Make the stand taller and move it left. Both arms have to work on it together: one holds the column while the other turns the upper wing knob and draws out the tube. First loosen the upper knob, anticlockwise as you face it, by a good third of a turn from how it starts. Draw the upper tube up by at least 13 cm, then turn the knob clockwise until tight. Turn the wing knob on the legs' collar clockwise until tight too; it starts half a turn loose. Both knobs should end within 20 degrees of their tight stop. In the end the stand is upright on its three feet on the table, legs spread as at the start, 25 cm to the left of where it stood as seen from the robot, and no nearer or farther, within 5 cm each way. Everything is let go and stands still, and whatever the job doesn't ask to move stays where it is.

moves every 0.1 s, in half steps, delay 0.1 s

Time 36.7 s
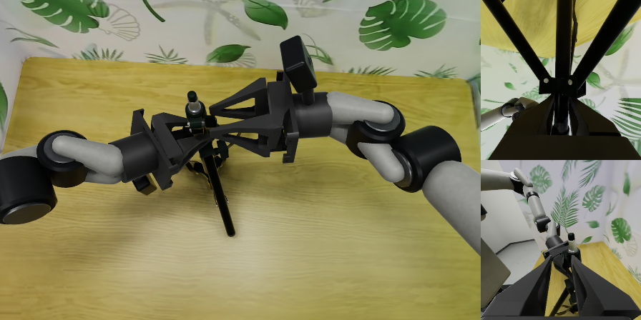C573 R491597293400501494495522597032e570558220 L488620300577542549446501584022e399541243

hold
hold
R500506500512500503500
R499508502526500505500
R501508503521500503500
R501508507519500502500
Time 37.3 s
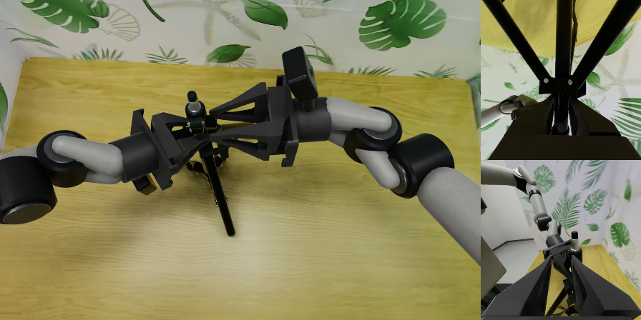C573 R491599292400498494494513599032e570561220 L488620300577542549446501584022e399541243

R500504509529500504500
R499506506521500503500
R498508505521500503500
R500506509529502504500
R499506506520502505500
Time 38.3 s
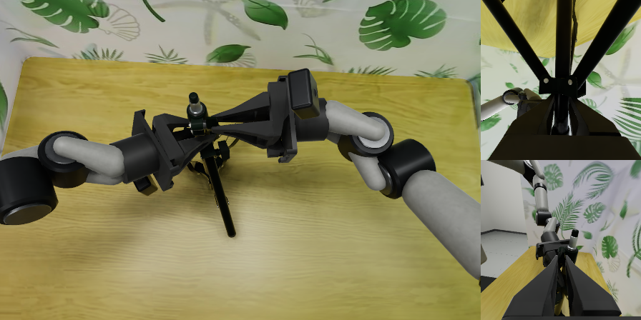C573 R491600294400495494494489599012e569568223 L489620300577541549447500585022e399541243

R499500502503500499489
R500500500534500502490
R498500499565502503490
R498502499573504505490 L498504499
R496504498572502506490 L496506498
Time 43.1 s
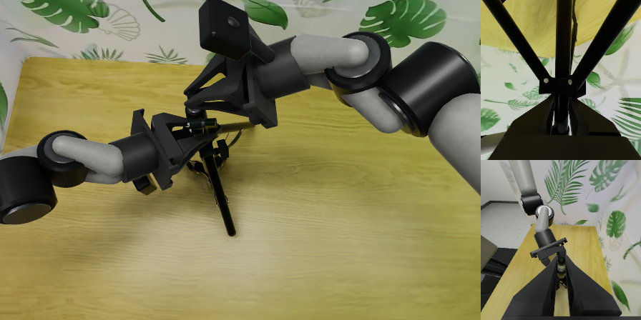C573 R484592299410543493493501600012e566548222 L488620300577542549446500584022e399541243

R498502499500500500488
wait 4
R500490500
R500476500
R500476500
R498468499
R498464499
R498456499
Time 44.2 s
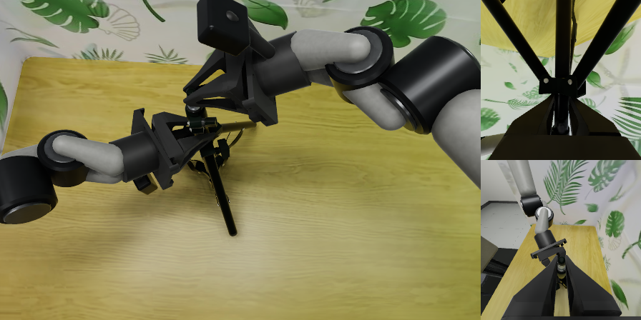C573 R484590299410544494494502600012e566546222 L488620301577541549446500584022e399541243

R499452497
R499452497
R499460497
R499462497
R499458497
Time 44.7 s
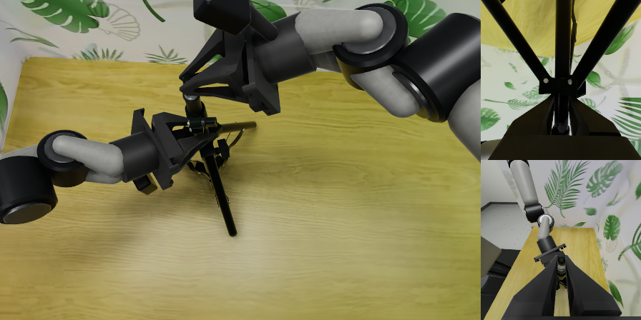C573 R484583299410544494494502600012e566543221 L488620301577541549446500584022e399541243

R501452498
R501452498
R501452498
R501456498
R501456498
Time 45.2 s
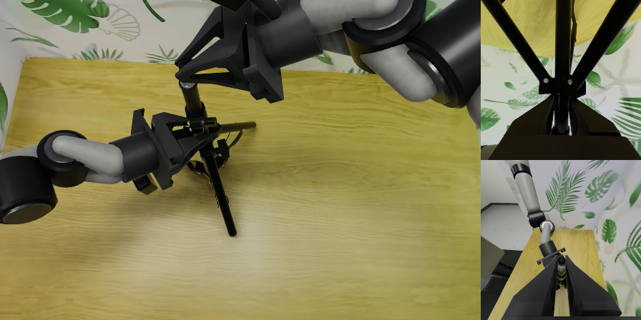C573 R484576299410544494494502600012e566541220 L488620301577541549446500584022e399541243

R501456498
R501452498
R503452499
R503452499
R503456499
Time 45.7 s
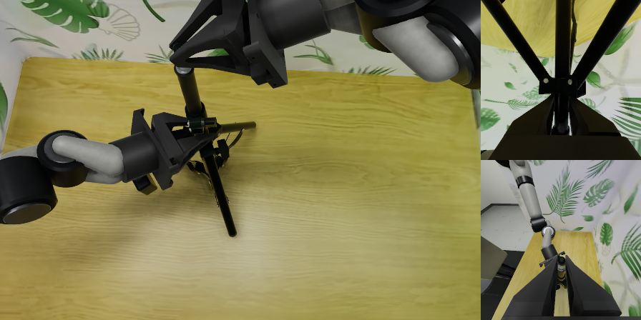C573 R485569299410544494494502600012e565539219 L488620300577541549446500584022e399541243

R501456498
R501456498
R503454499
R504452500
R503452499
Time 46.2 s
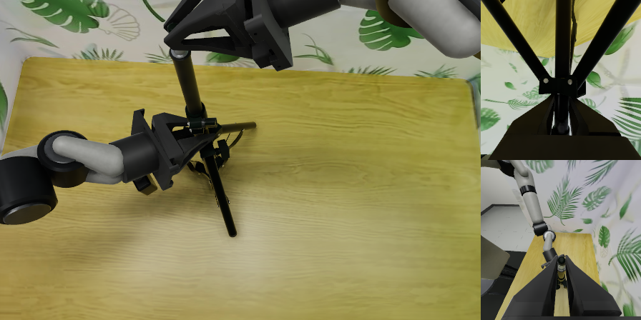C573 R485562299410544493494502600012e564536219 L488620300577541549446500584022e399541243

R503456499
R503460499
R504462500
R503470499502498501522e502502501
R503478499502498501522e504504502
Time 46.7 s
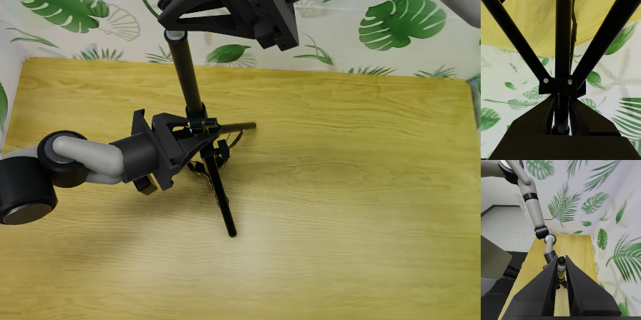C573 R485556300410544493494502600014e564535219 L488620300577541549446501584022e399541243

R504490500502500501518
R503502497 L505492504
R503502497 L505492504
R504502500 L503492503
L501496503
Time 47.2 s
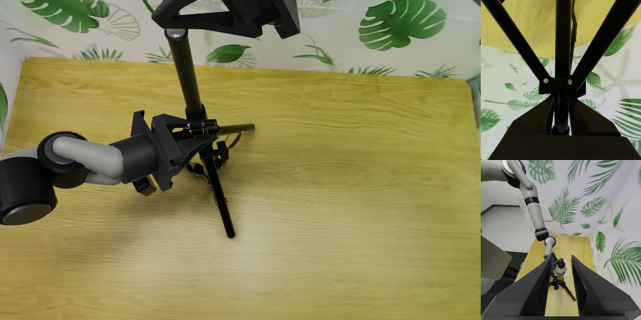C573 R485553300410543493493500600033e564535219 L488620300577542549446500584022e399541243

R515500500
R526500501
R531500503
R534498507
R534498507
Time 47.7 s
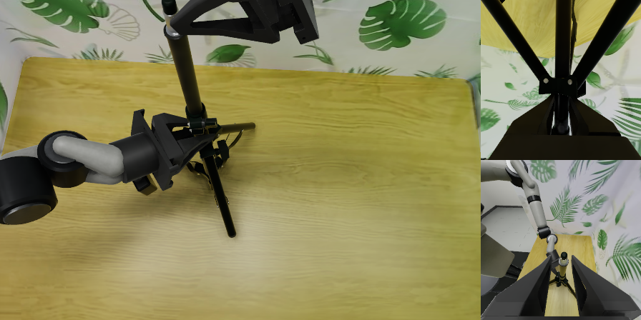C573 R490554299410543492492502600033e565535217 L488620300577542549446500584022e399541243

R526498505
R523506504504500502500
R523514504506500505500
R525522503506500507500
R523524502504500506500
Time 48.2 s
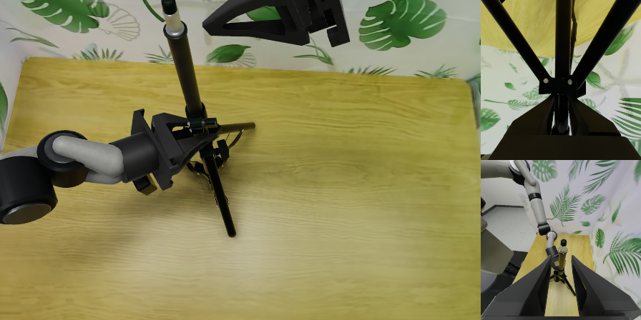C573 R495556300409540494492499600033e567536216 L488620300577541549446500584022e399541243

R522524501504500506500
R518520499504500506500
R512524499504500506500
R503526497505498509500
R498530495505498509500
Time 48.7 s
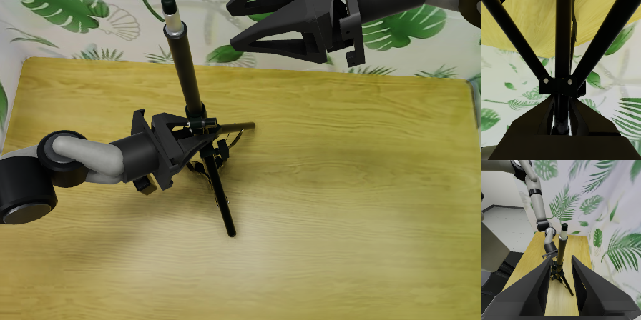C573 R499562299407536494491494599033e568539214 L488620300577541549446500584022e399541243

R499530497505500509500
R501528498507500510500
R500528500507500510500
R499530497504500511500
R499530497505500509500
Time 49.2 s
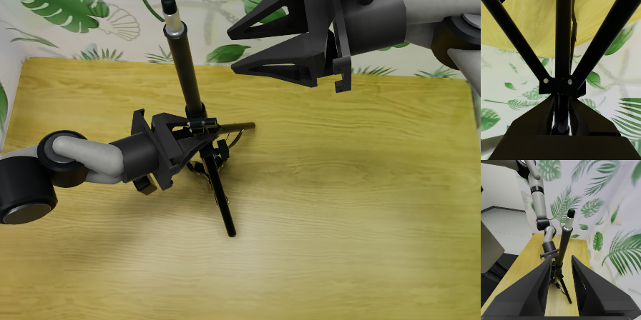C573 R499569298404528494491489599033e570543214 L488620300577541549446500584022e399541243

R499530497507500510500
R499528497507500510500
R499532497505500509500
R499532497505500509500
R501532498507500510500
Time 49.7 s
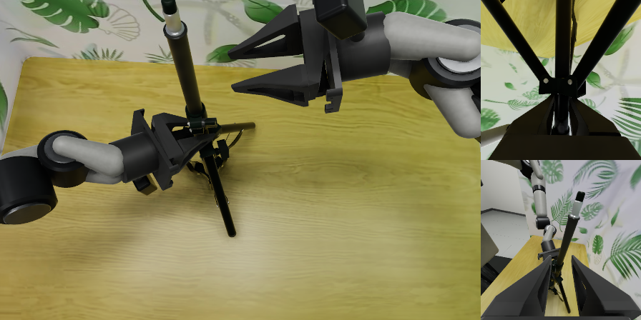C573 R498575297402521494491484598033e570547215 L488620300577541549446500584022e399541243

R501532498507500508500
R500532500506500507500
R498532499505500509500
R498532499507500510500
R500534500505500509500
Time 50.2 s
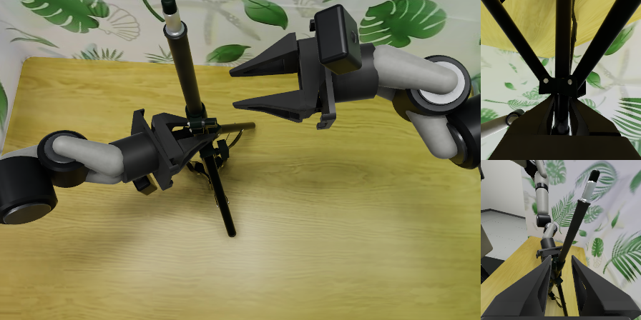C573 R498582296401514494491478597033e571553217 L488620300577541549446500584022e399541243

R500532500505500509500
R498530499505500509500
R498528499506500507500
R499520502505500504500
R499518502504500506500e501528503
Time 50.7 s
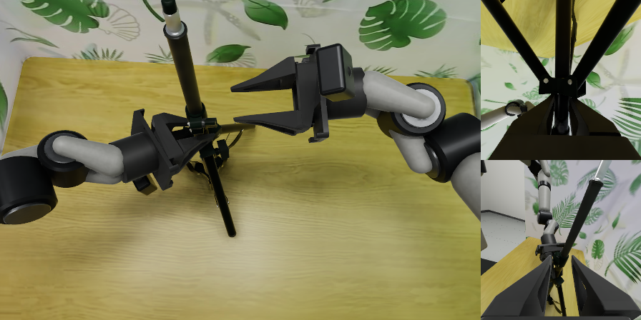C573 R498590295400507494493474596033e571560219 L488620300577541549446500584022e399541243

R500518500506500507500e501530503
R499522497504500506500
R496518498505500504500
R497514501505500504500
R499514502505500504500
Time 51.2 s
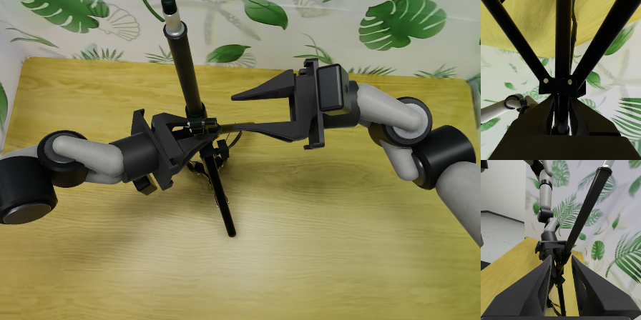C573 R498594295400502494494471595033e571565219 L488620300577541549446500584022e399541243

R499512502
R501508503503500503500
R501506503505500504500
R502508501
R500508500503500503500
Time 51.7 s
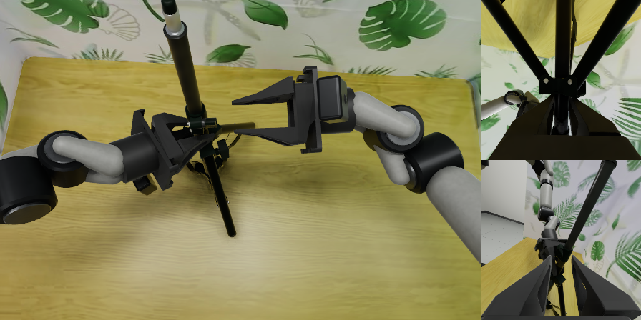C573 R498597295400499494495469595033e570568220 L488620300577541549446500584022e399541243

R499508502505500504500
R499508502
R500510500504498502500
R502508501505498502500
R499508502
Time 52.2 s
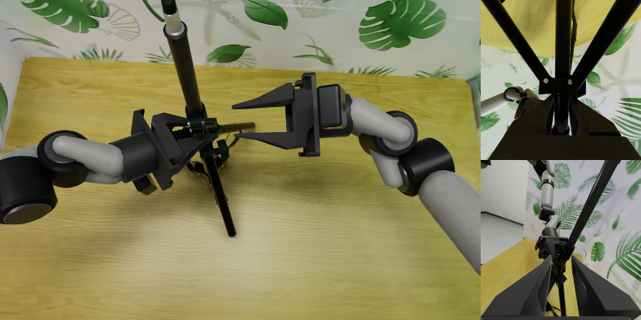C573 R498599294400497493495467594033e570571221 L488620300577541549446500584022e399541243

R500510500503500503500
R500506500
hold
hold
hold
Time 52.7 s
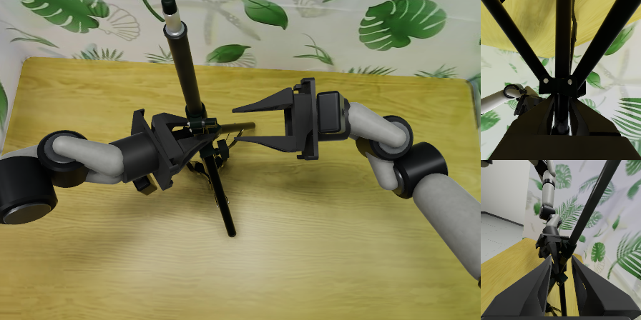C573 R498601294400495493495467594033e570573221 L488620300577541549446500584022e399541243

hold
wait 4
R489500499
R478500499504500500500
R474498499
R475496497
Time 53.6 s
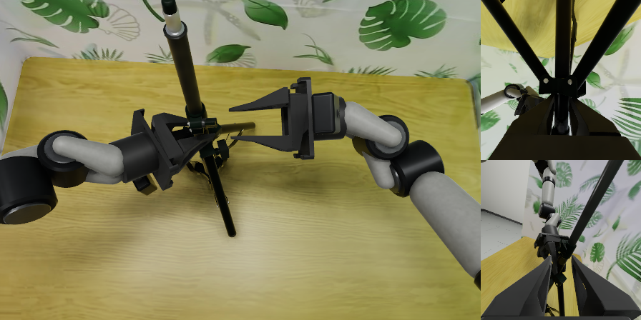C573 R496601295400496494496464593033e569574222 L488620300577541549446500584022e399541243

R477496498502500501500
R478496499
R479498497
R484498497502498501500
R490498498500498500467
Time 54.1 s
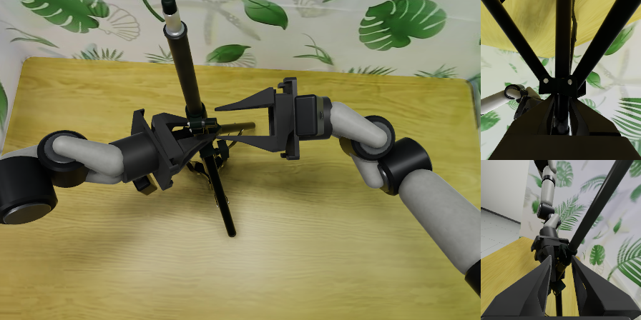C573 R492601294400496493495462593033e569574223 L488620300577541549446500584022e399541243

R496498500500500500467
R498498499500500500482
R498500499500500500488
R498500499498500499488
R498500499498500499488
R499500497460498497490
R497500497421496495490
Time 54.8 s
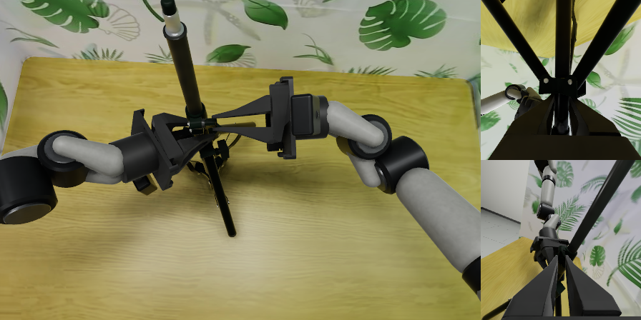C573 R491601295400496494495473596012e569572223 L488620301577542549446500584022e399541243

R500498496408496493490
R502496496408496493490 L503496499
R502496496408496493490 L503496499
R502496496408494493490 L503496499
R502496496408494495490
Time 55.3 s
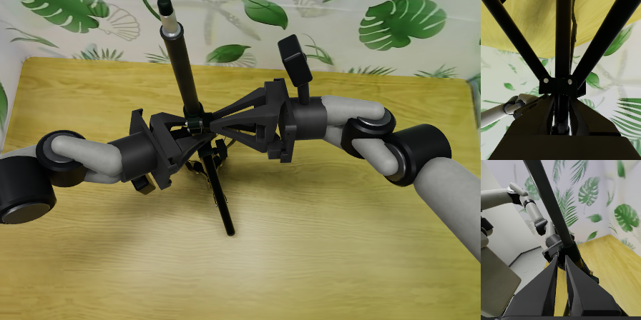C573 R491601295400497494493556583012e569562223 L488620300577542549446500584022e399541243

R500498500408496495490e487498525
R498498499408496495490e483506532
R496500500408496495490
R496500500408496495490
R495500502408496493490
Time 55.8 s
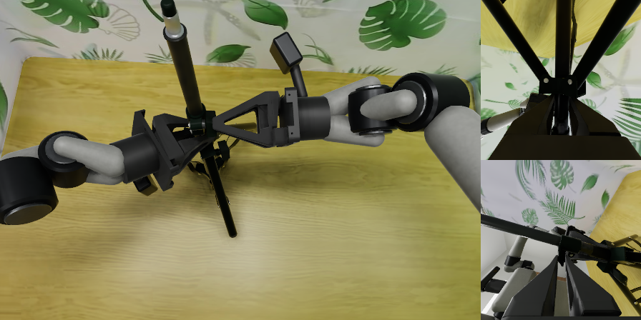C573 R492600294400497493496599511012e564560230 L488620300577542549446501584022e399541243

R495502502449498496523
R496502500487498499523
R498502499500500500518
L499504497
L499504497
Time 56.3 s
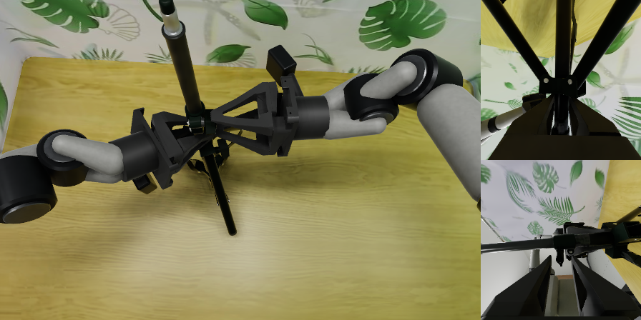C573 R491601295400496493497599488033e560561235 L488620301577541549446500584022e399541243

L499504497
L499504497
R504502500
R508500502 L501504498
R511500501 L501504498
R512498503
R514500502
R514500502
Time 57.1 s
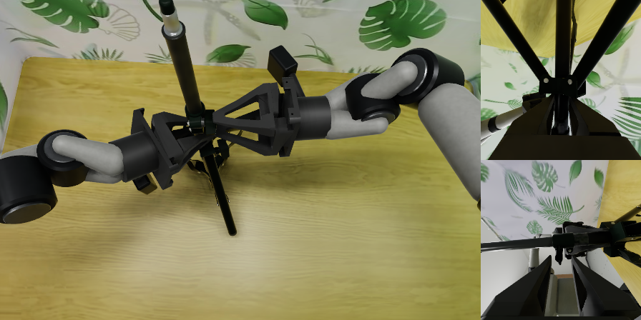C573 R492601294400497492498599489033e561561234 L488620301577541549446500584022e399541243

R513500501
R510498502542504504500
R507498503584504508500e540492450
R508500497597504509500e539492443
R511504496596506506500
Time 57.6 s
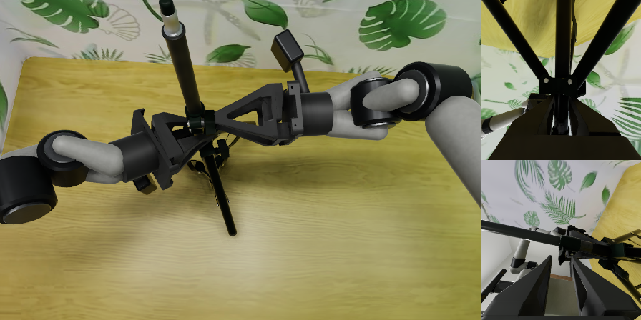C573 R493600296400496493494592538033e565562228 L488620301577541549446500584022e399541243

R510506493596504506500
R511502496598504507500
R508502497598504507500
R505506494596504506500
R504508495596504506500
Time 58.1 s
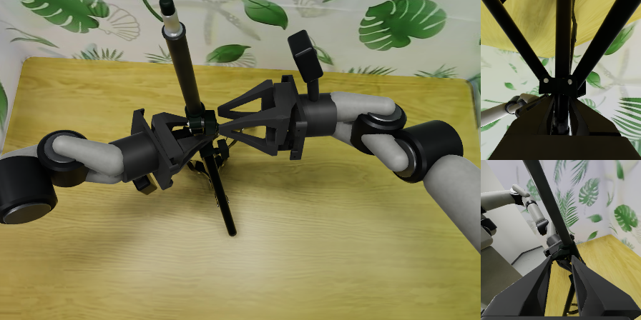C573 R494600295400496493492524597033e570567220 L488620301577541549446500584022e399541243

R503508497598504507500
R502506501598504507500
R501508503595504508500e484588510
R499508502597504509500e474594513
R498512499597504509500
